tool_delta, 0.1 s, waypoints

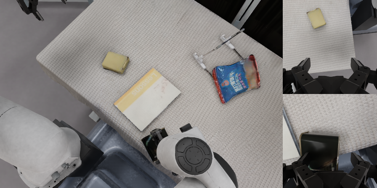R 69 771 72, -9 99 12, 48 14 -87, 85. L -279 602 491, 19 96 -18, -70 0 -71, 85. Camera 828, 0 94 33, 100 0 0

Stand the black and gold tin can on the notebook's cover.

R502494499502501499501 L500500500500499500501
